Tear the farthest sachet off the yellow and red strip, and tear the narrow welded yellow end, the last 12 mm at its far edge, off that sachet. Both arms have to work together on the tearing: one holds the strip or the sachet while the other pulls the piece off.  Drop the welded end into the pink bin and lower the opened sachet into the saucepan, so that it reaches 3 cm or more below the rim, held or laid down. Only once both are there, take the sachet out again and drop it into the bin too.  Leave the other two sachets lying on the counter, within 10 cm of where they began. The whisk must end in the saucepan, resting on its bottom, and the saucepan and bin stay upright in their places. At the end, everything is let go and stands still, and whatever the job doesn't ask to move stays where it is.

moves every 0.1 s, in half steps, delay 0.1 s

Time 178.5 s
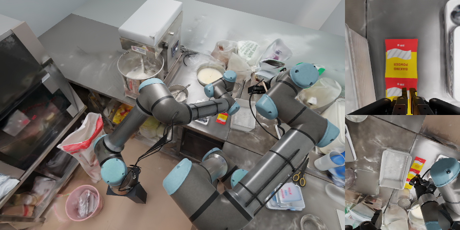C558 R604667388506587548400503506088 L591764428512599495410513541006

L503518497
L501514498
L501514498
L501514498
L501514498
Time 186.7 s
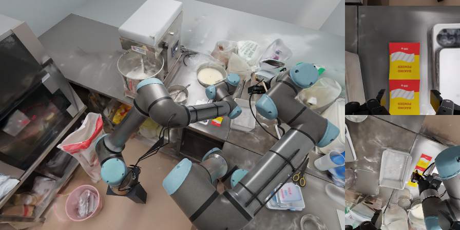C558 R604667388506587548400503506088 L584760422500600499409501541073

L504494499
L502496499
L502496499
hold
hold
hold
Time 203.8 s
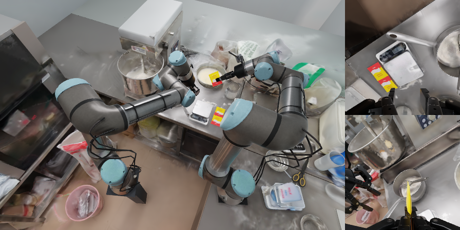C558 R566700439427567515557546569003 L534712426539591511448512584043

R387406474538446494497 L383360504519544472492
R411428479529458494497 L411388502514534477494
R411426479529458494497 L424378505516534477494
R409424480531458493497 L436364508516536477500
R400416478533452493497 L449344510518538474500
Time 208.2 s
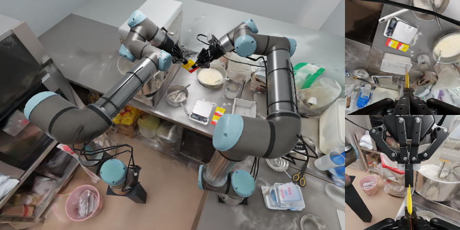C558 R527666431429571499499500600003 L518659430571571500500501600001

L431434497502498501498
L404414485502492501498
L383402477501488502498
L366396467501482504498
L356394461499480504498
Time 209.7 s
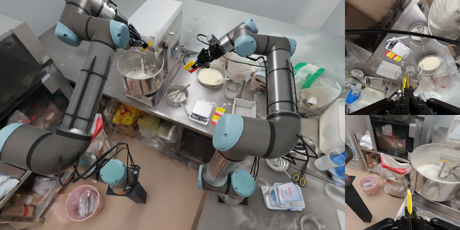C558 R527666431429571499499500600003 L470626419564575514477501597001

L365408455500478506498
L365408455500478506498
L399430464499484504498
L433452475501490502498
L462474484
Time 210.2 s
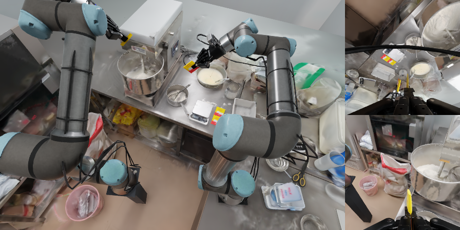C558 R527666431429571499499500600003 L452614413560577521467501594001

L481486491
L490492494
L495492495
L497494497
L499496498
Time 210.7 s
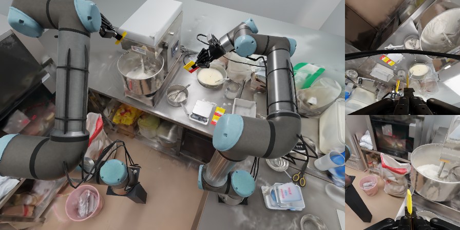C558 R527666431429571499499500600003 L448611412560577522465500594001

hold
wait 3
L491508505498496501498
L463532515493484504498
L414570528487468506498
L355618539478446510498
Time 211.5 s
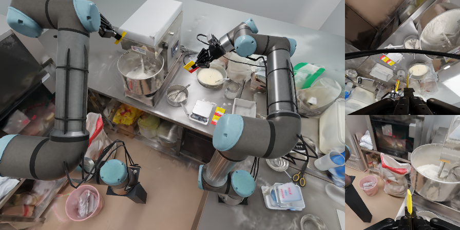C558 R526666431429571499499500600003 L447612413559577523463501593001

L291666540470424512498
L321642529474434509498
L277678511468420511498
L330634500476438509498
L279678475469420509498
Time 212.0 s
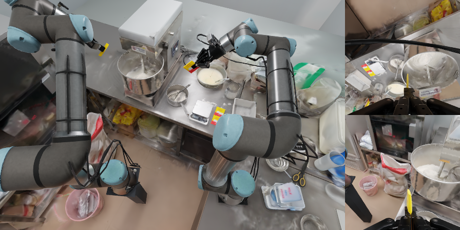C558 R526666431429571499499500600003 L421632418546584530435509575001

L328638473477438506498
L273688437469416507498
L324648443476434505498
L275698395467412507498
L329654409474432505498
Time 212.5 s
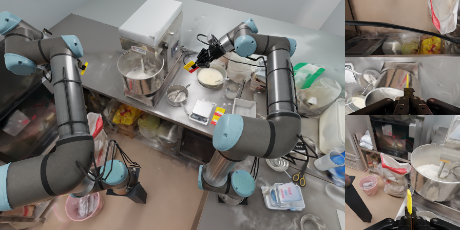C558 R526666431429571499499500600003 L392656413531589532412515544001

L290702351466410505498
L341656376474430503498
L315702315468408505498
L364656349476428503498
L351696288469410502498
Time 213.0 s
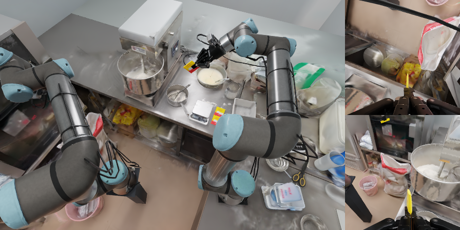C558 R526666431429571499499500600003 L364683394516595528401516502001

L392650331476430503498
L391684273469414502498
L425640322477434500498
L432668272473420501498
L457626323479438500498
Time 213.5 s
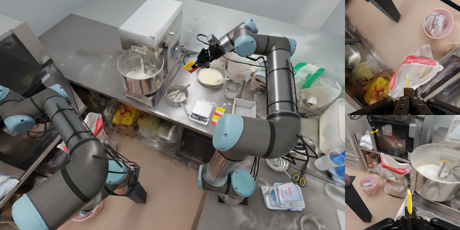C558 R526666431429571499499500600003 L346708366506598519409513461001

L468648283475426501498
L488656264473422499498
L498624307479436500498
L512622306479436500498
L523604330481444499498
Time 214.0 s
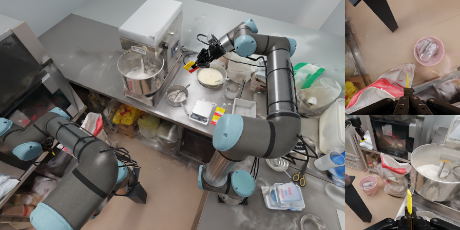C558 R526666431429571499499500600003 L341729334501600508430506429001

L524584362485456500498
L521560403489468499498
L514536440494482500498
L510520468496490499498
L506510484
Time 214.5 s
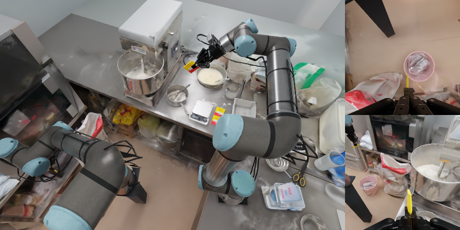C558 R526666431429571499499500600003 L344741316500600501446501416001

L502506491
L500504494
L501502496
hold
hold
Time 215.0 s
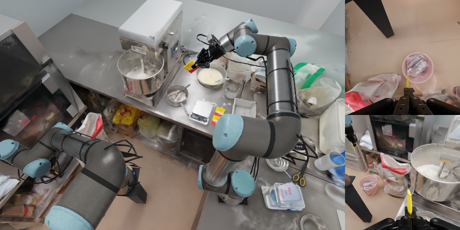C558 R526666431429571499499500600003 L344742314500600500448500415001

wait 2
L497502503
L487506506
L474516509501498498498
L454526513
L432538517503496497498
L414556520505494495498
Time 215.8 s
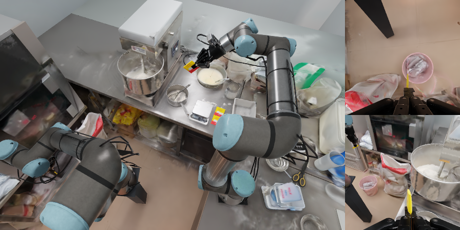C558 R527666431429571499499500600003 L342744315501600500448500415001

L395576519506494492498
L383598518506492492498
L371624513508492492498
L365650507508490492498
L362678497510490491498
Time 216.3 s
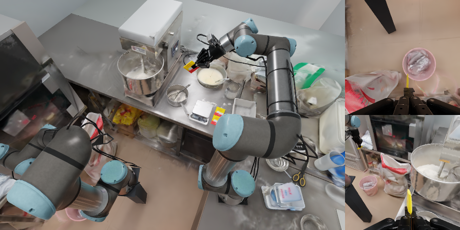C558 R527666431429571499499500600003 L326756317505600502451505413001

L366706488509488489498
L373734475511488489498
L407688478508492492498
L421706468508492492498
L435724460510490493498
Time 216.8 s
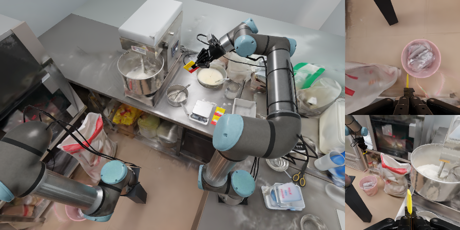C558 R527666431429571499499500600003 L307785315510599507457511411001

L447756451510490493498
L463708458509492493498
L478726452509490493498
L497738445509490493498
L516762439510490493498
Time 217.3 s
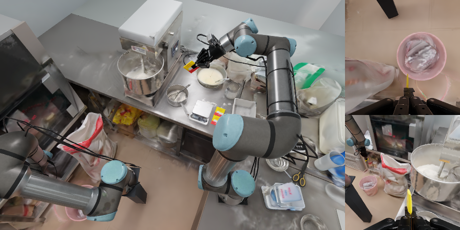C558 R527666431429571499499500600003 L300819309514598512461517409001

L518708451509492495498
L534714449509492495498
L550712449509492495498
L565718449509492495498
L577716449509492495498
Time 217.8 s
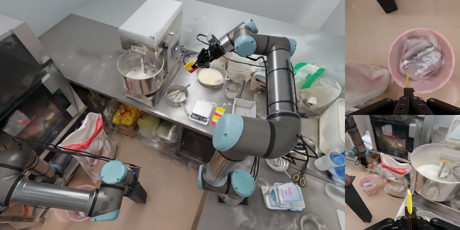C558 R527666431429571499499500600003 L304853301517597517466522408001

L581700455510492497498
L579672461508492498498
L569638470506494498498
L552600479504496499498
L534564488
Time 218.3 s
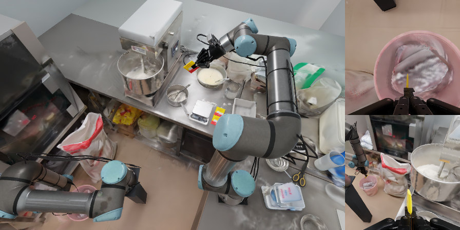C558 R527666431429571499499500600003 L316881294518596522470526408001

L519536495
L508518498
L502508499
hold
hold
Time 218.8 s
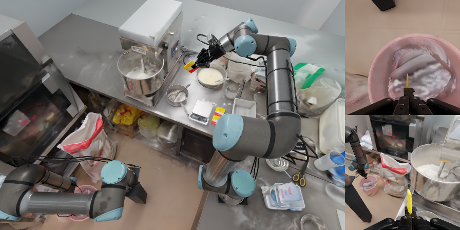C558 R527666431429571499499500600003 L319887293518596523471527408001

hold
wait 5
L500498500500500500530
L500498500500500500530
L500498500500500500530
L500498500500500500530
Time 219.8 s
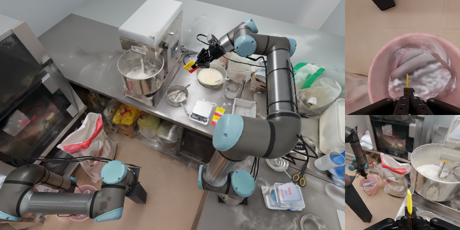C558 R527666431429571499499500600003 L319887293518596523471527408009

L504468505501506502515
L509438510501512502500
L514392519500520506500
L520356526498528507500
L525332528496532509500
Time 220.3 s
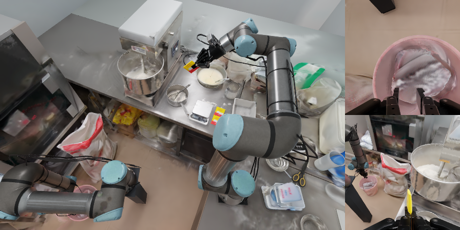C558 R527666431429571499499500600003 L320881294518596522467527410031

L519364524498526507500
L521356523498528507500
L522350525498530507500
L525332528496534509500
L527318530496536509500
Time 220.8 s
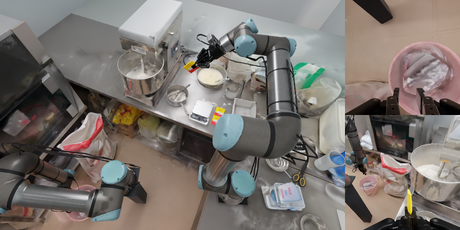C558 R527666431429571499499500600003 L323858298517597519453525415031

L523358523496528507500
L523354525496530507500
L526350526496530507500
L527334530496534509500
L532322539496536509500
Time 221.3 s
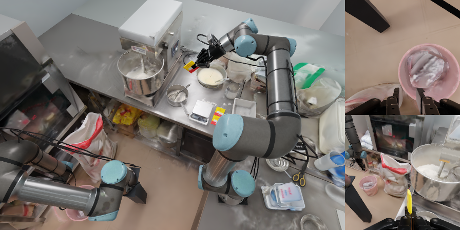C558 R527666431429571499499500600003 L327834302516598514439521424031

L525360530498528507500
L529358536498530507500
L533356545498532507500
L538344556496534509500
L543334571496538509500
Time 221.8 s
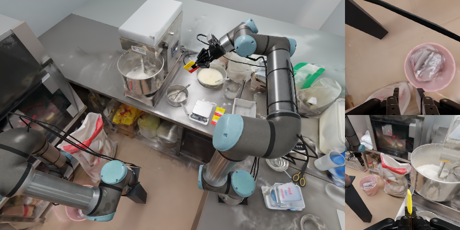C558 R527666431429571499499500600003 L331811307514598511426517435031

L535372557498530507500
L539372564498530507500
L544374575498532509500
L548364590496534509500
L554360605496538509500
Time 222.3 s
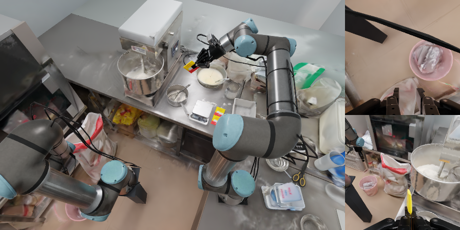C558 R527666431429571499499500600003 L336790317511599507416513448031

L544392583496530507500
L548394590496530507500
L550396598496530507500
L557388615496534509500
L560380626496536509500
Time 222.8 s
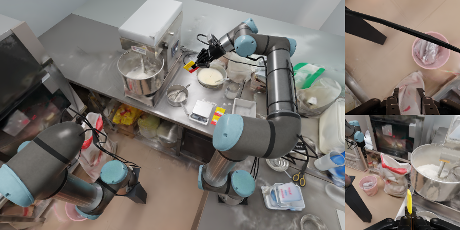C558 R527666431429571499499500600003 L343772332508600504408509463031

L547406601498528507500
L548404605498528509500
L551400608498530509500
L557390621498534509500
L557390621498534509500
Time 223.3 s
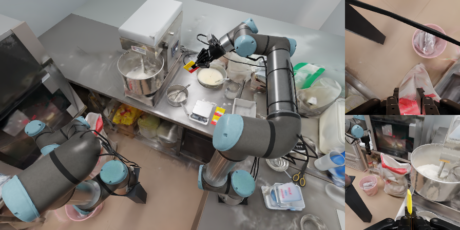C558 R527666431429571499499500600003 L351757348504600501402504478031

L554394620498532509500
L541420588498524507500
L527446559499516504500
L515468533499508502500
L507484517
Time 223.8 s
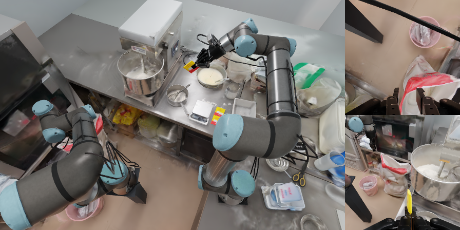C558 R527666431429571499499500600003 L358743363500600500400500493031

L502492508
L501494504
L499496502
hold
hold
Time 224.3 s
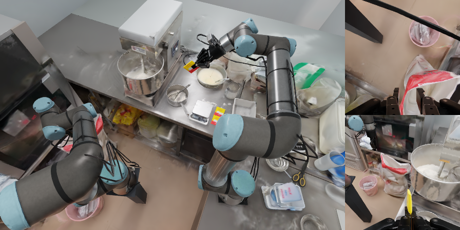C558 R527666431429571499499500600003 L359742365500600500400500494031

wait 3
R498514501501498496497
R494548508501492487497
R488600518503482472497
R480658533504470455497
R473710545506460440497
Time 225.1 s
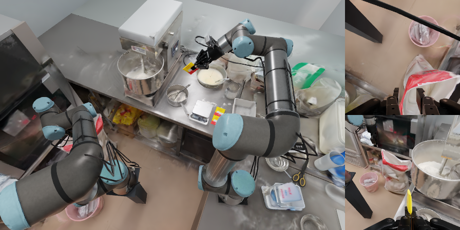C558 R526671431433574497496500600003 L359742365500600500400500494031

R466748557511454426497
R474702547510464441497
R469712552515462436497
R464712558519462434497
R457716562522460430497
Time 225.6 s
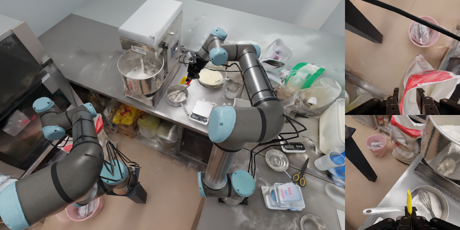C558 R522703439461592490476500597003 L359742365500600500400500494031

R453706561524462431497
R454678552525466439497
R463634539520474453497
R473586524514484469497
R483550515508490483497
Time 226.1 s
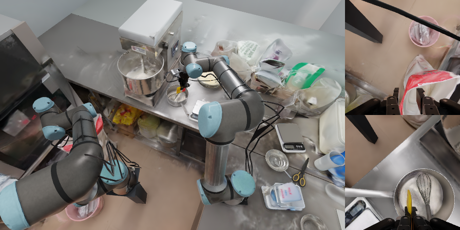C558 R516731447494600497458500591003 L359742365500600500400500494031

R491526507504496491497
R497514503
R498508501
R498504501
hold
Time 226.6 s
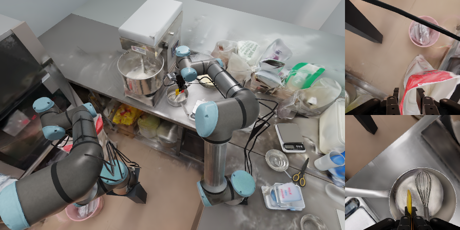C558 R514736448500600500456500590003 L359742365500600500400500494031

hold
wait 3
R501542504
R501624504
R502666499
R501648498
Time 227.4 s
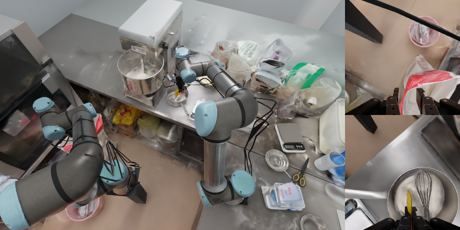C558 R514741448500600500456500590003 L359742365500600500400500494031

R503606495
R501562496
R501532498
R502516499
R502508499
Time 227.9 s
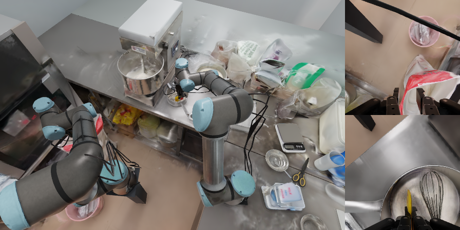C558 R514756448500600500456500590003 L359742365500600500400500494031

hold
hold
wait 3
R500476500 L526482518505510496500
R500456500 L550462536510518493500
R498428501 L581436560516530489500
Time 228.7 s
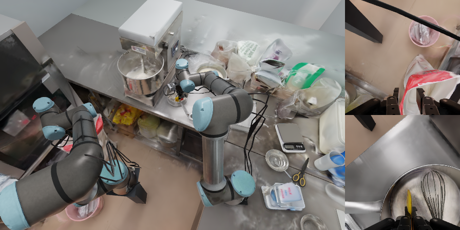C558 R514757448500600499456501590003 L360741366500600500400500495031

R499406502 L605418579521538486500
R499392502 L623404590524544483500
R499412502 L599424572519536486500
R498408501 L604420575518538484500
R497406497501500502497 L609416578520540484500
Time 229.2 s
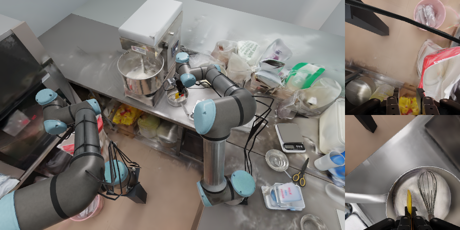C558 R514745448500600499456501590003 L374730377508599510401507513031

R494396493499500504497 L619406585522544483500
R489388484497502511497 L633396589524546483500
R490410486497502511497 L604418568519536486500
R486408479496504516497 L610416567519538486500
R479404470493506521497 L616414565520538484500
